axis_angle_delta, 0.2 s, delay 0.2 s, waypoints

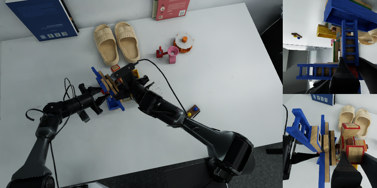R 390 21 222, 63 27 -73, 39 -92 -1, 31. L 383 112 157, 37 -77 -51, 90 44 0, 31. Camera 118 13 930, 29 -6 -96, -19 -98 0

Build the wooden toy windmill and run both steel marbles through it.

right position: 0.0 0.0 0.0; rotation: 0.05 -0.90 -0.44 0.8; gripper: 1.8
left position: 0.1 0.1 0.0; rotation: -0.06 0.77 0.64 0.3; gripper: 1.7
